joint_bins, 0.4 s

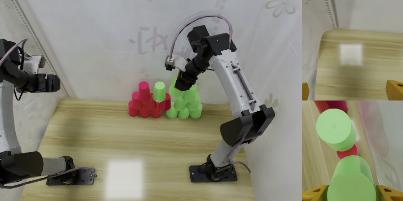R joints 17 96 112 -89 -20 -52, 303 -157 282, 15 41 -90, 95 -31 2, 44. L joints 13 76 98 -84 7 11, 271 355 310, 49 0 -87, 2 -100 1, 74. Camera -155 -40 860, 54 -1 -84, -2 -100 0

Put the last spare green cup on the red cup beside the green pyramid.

128 128 128 128 128 128 114 128 128 128 128 128 128 204
